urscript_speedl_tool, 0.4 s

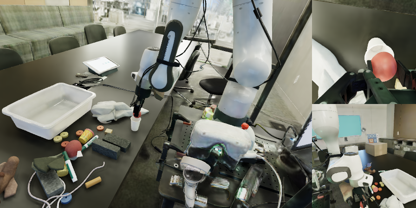R -15 530 761, -13 99 2, -18 -1 -98, 38. Camera 644, 8 52 85, 99 -16 0

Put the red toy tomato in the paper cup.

speedl(in_tool([0.002, -0.002, 0.028, 0.00, 0.00, 0.00]), a=5)
rq_move(255)
